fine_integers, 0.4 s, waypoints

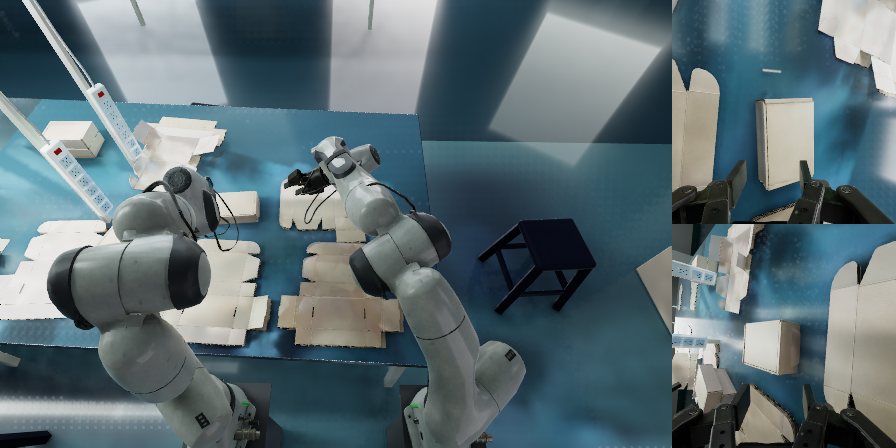R 695 149 169, 11 77 -62, 13 -63 -76, 53. L 597 405 207, 49 9 -87, 87 7 50, 53. Camera -138 -7 1170, 56 0 -83, 1 -100 1
69549,14922,16853,-22484,-827,-1916,5302,59704,40455,20685,18613,20511,5906,5281

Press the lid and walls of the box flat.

66713,11991,19311,-22569,-1185,-2027,8746,55789,40052,23041,18605,20155,5323,8742
